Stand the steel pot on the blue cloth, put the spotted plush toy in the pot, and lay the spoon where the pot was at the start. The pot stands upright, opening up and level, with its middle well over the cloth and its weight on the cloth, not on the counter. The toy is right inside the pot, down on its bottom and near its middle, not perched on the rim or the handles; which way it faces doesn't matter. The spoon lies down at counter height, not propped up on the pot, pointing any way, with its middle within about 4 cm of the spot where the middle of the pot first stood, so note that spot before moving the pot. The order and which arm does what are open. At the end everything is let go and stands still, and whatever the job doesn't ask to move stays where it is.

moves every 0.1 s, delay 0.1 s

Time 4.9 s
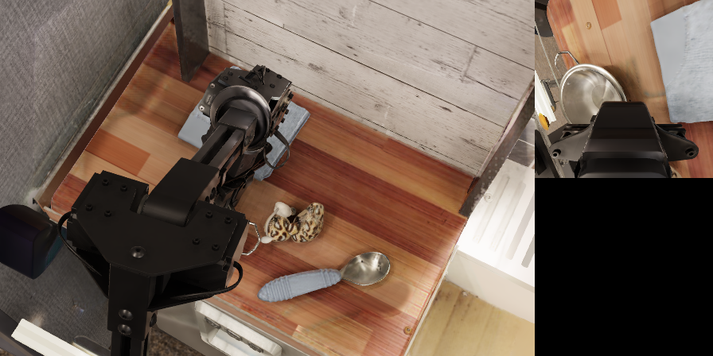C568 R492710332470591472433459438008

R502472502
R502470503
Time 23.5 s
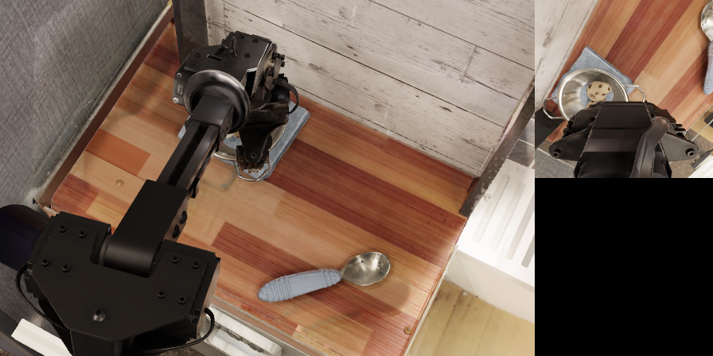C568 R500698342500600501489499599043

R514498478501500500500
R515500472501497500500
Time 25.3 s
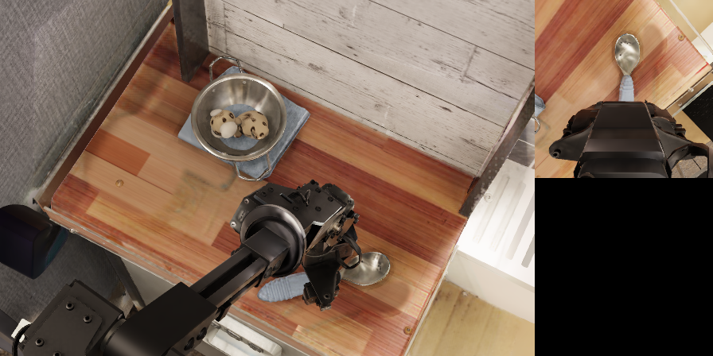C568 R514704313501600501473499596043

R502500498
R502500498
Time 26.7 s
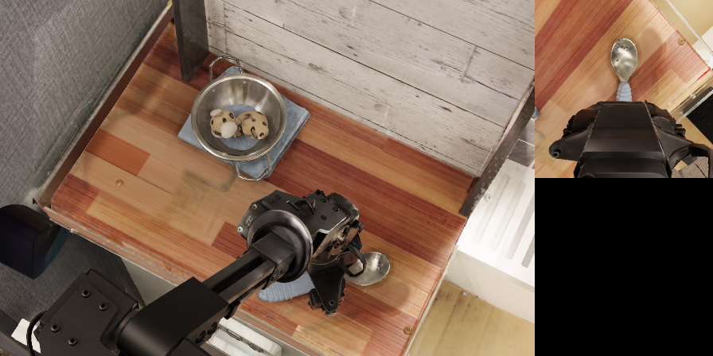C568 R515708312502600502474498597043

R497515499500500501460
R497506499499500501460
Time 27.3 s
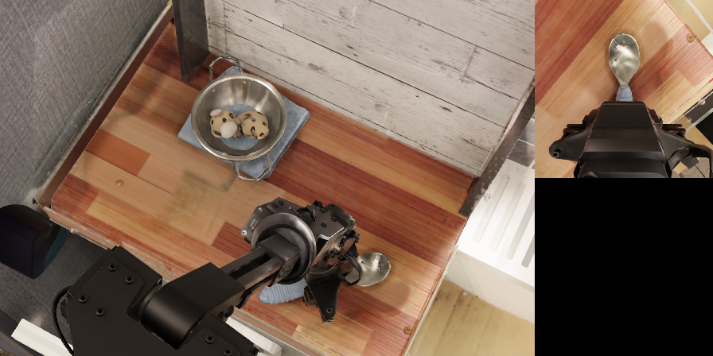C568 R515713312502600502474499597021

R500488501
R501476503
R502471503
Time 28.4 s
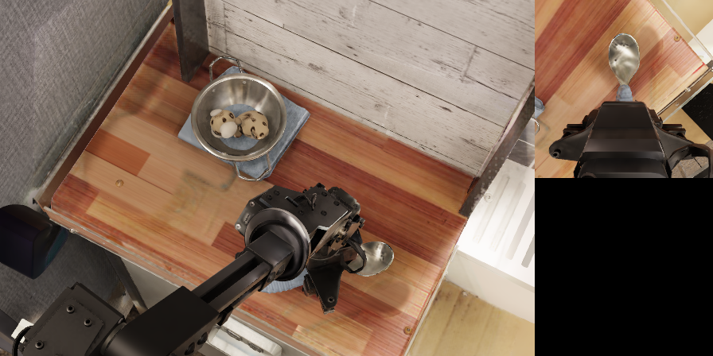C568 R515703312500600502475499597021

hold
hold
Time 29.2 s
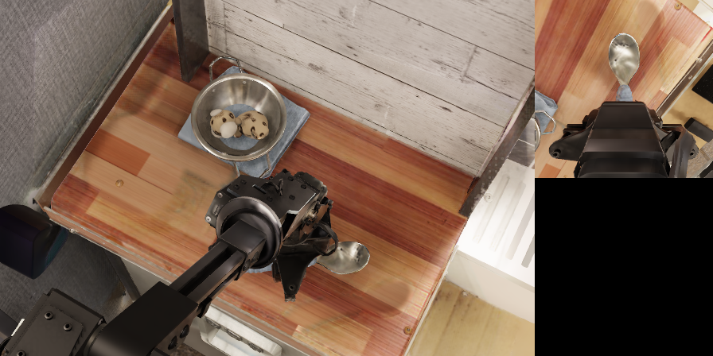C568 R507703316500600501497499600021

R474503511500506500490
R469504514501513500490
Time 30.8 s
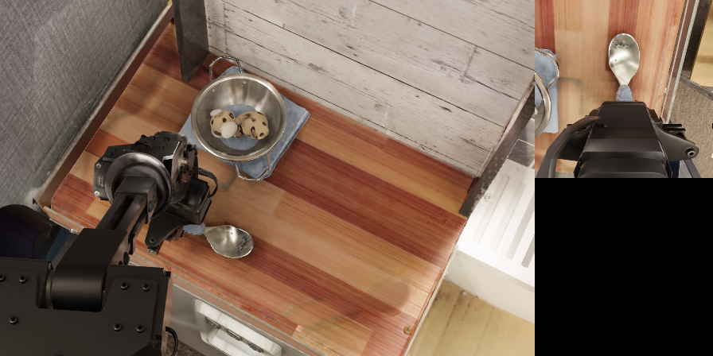C568 R482710328500600502538498593021

R497510496
R497509496
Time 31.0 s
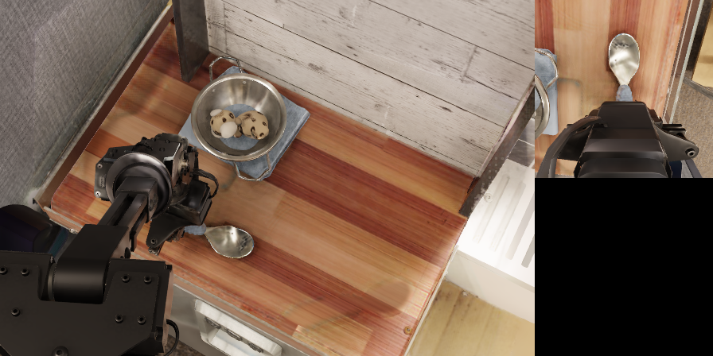C568 R482711328501600503538497593021

R498506497499500500519
R498504498499500500519
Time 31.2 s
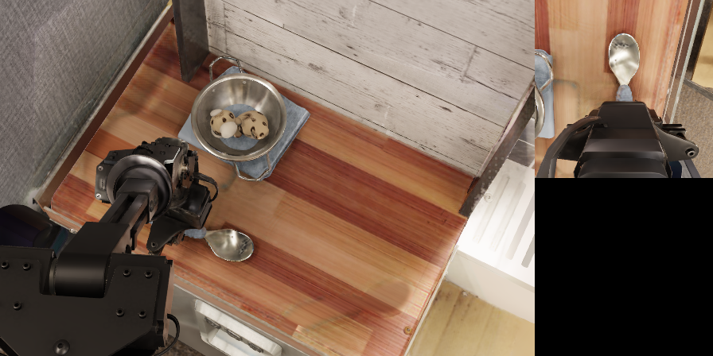C568 R482712328501600502538498593022

R497503498500500501516
R498502499
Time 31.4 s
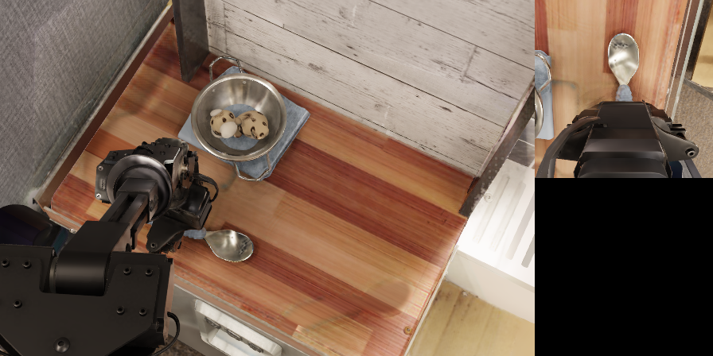C568 R482712328501600502538498592038

R498502498
R498503498
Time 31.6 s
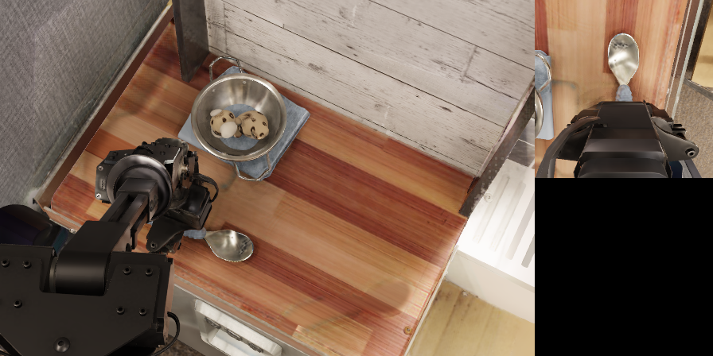C568 R482712328501600502538498592039

R498502499
R499501499
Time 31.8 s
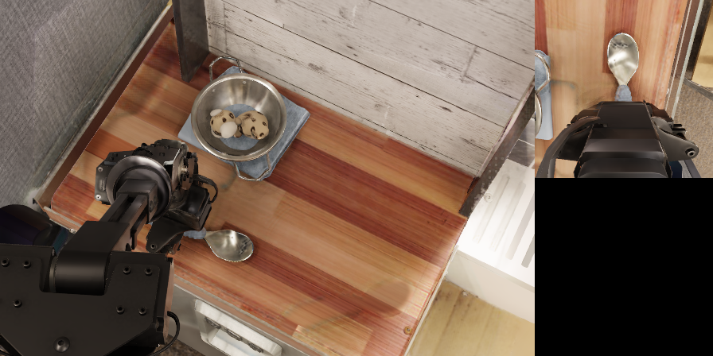C568 R481713327501600502538498592039

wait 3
R500488502
R500475504
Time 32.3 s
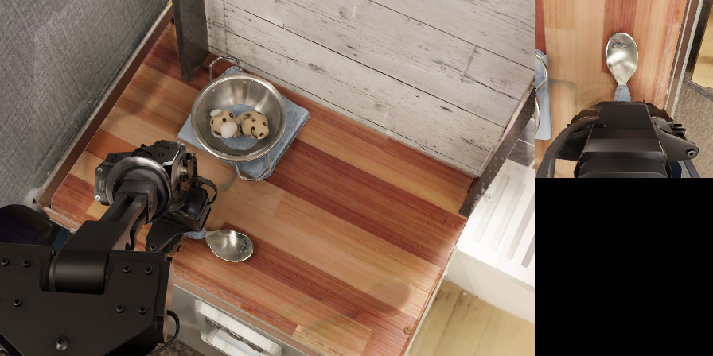C568 R481713327501600502538498592039

R500460503
R501450505
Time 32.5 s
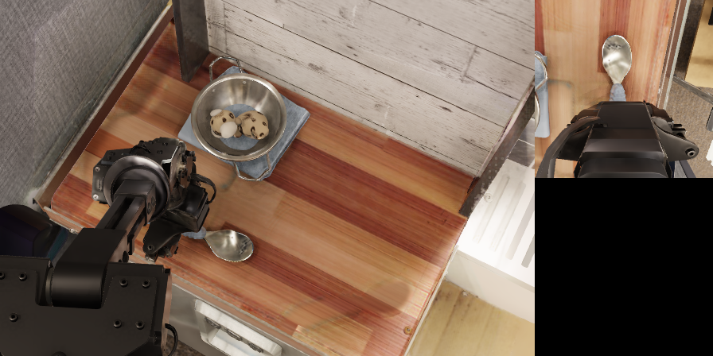C568 R481709326500600499538501593039

R501456505
R501466504
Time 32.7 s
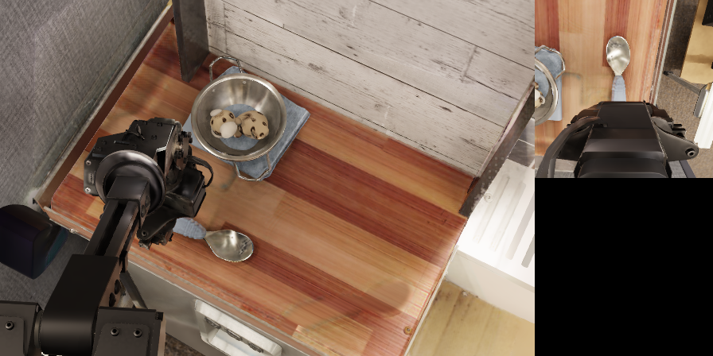C568 R481700326499600500538501593039

R501481502
R501491503
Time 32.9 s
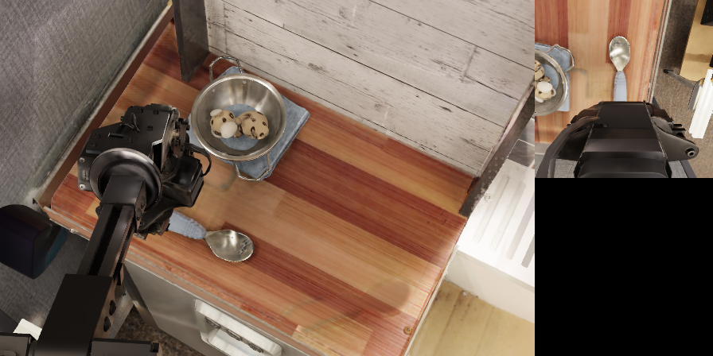C568 R481694327499600501538500593039

R501496501
R501496501
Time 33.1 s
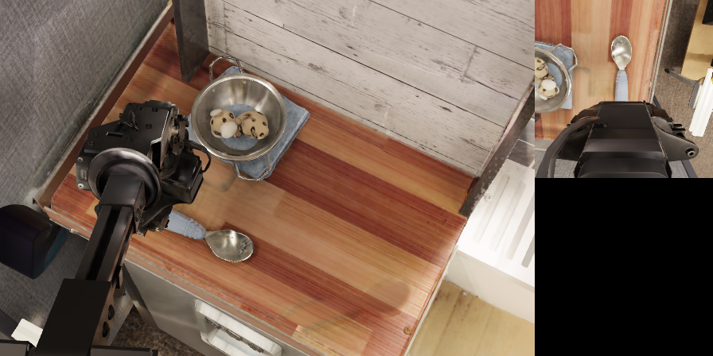C568 R480694327499600501538499593039

R501496501
R501496501
R502498500
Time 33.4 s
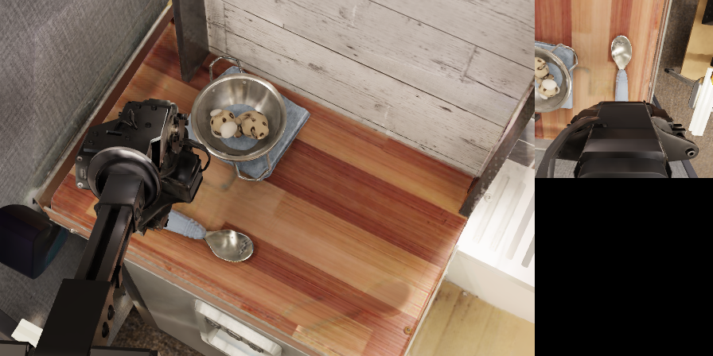C568 R480693327499600501538499593039

hold
hold
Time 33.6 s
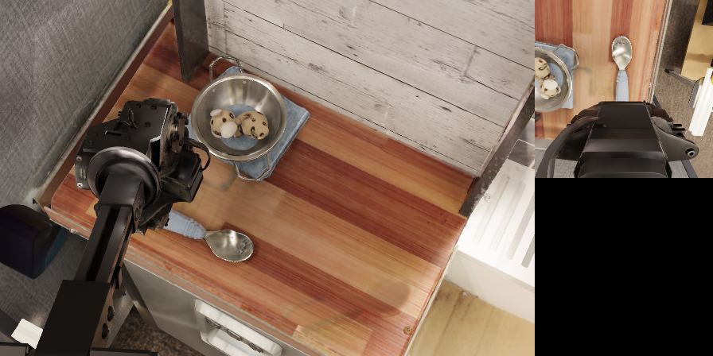C568 R481693327499600501538499593039

hold
hold
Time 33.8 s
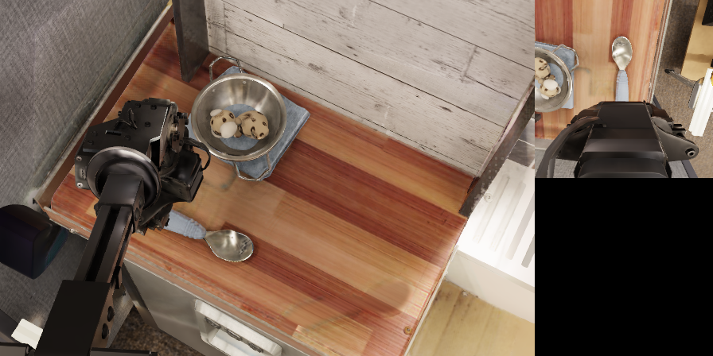C568 R481693327499600501538499593039

hold
hold
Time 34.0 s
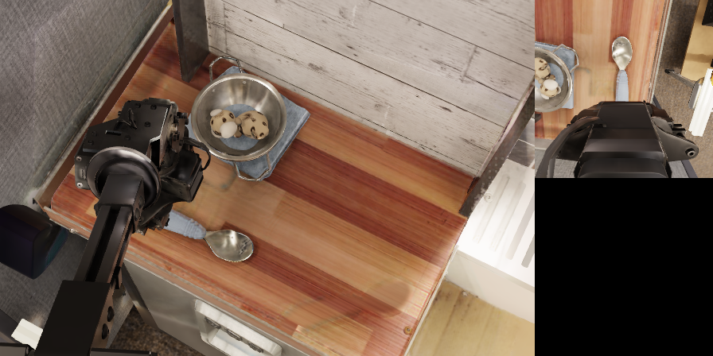C568 R481693327499600501538499593039

hold
hold
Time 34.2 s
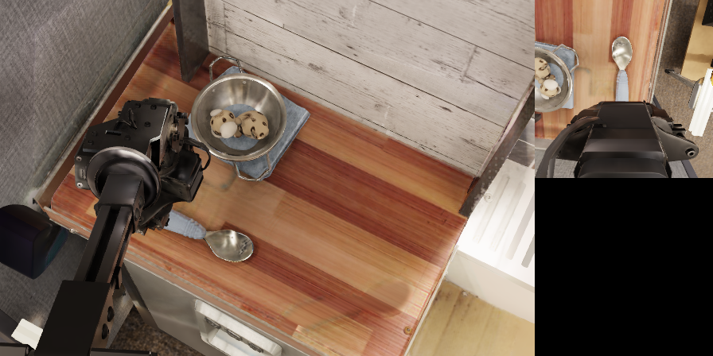C568 R481693327499600501538499593039

hold
hold
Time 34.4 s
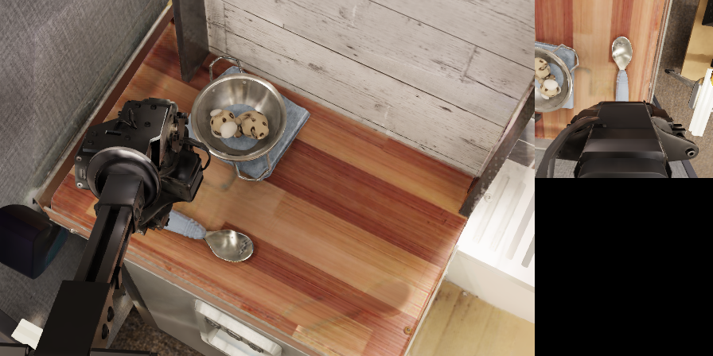C568 R481693327499600501538499593039

hold
hold
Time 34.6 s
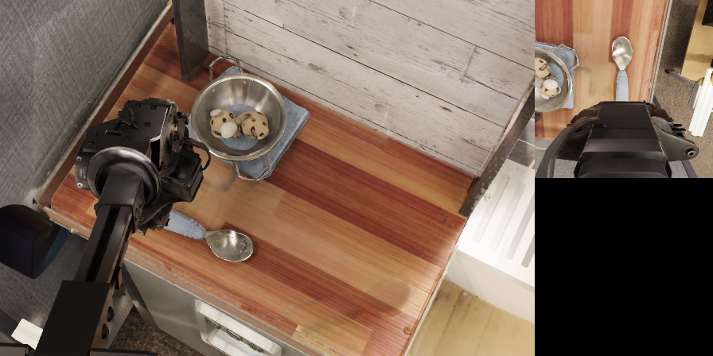C568 R481693327499600501538499593039

done
